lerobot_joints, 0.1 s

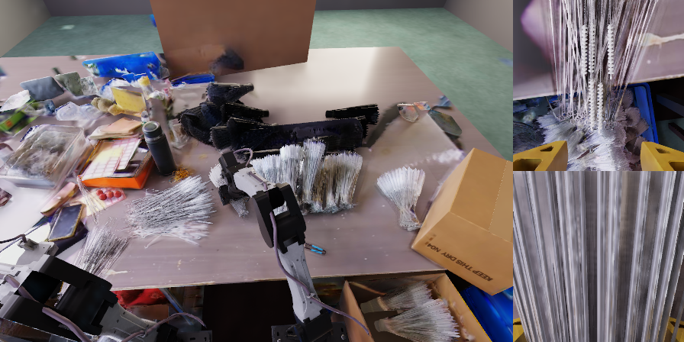R joints 24 133 105 -41 2 3, 485 18 19, 33 12 -94, 35 -94 0, 60. L joints 74 101 88 -75 20 81, 145 495 146, 33 -6 -94, -14 -99 1, 40. Camera -119 -34 854, 66 -4 -75, -6 -100 0
{"right_j1.pos": 23.8, "right_j2.pos": 133.0, "right_j3.pos": 104.5, "right_j4.pos": -41.3, "right_j5.pos": 1.9, "right_j6.pos": 3.0, "right_grip.pos": 64, "left_j1.pos": 74.1, "left_j2.pos": 101.2, "left_j3.pos": 88.1, "left_j4.pos": -74.9, "left_j5.pos": 19.9, "left_j6.pos": 81.4, "left_grip.pos": 43}

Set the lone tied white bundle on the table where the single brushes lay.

{"right_j1.pos": 23.9, "right_j2.pos": 124.6, "right_j3.pos": 99.3, "right_j4.pos": -41.0, "right_j5.pos": 1.8, "right_j6.pos": 2.7, "right_grip.pos": 20, "left_j1.pos": 74.1, "left_j2.pos": 101.2, "left_j3.pos": 88.1, "left_j4.pos": -75.6, "left_j5.pos": 22.0, "left_j6.pos": 82.5, "left_grip.pos": 43}
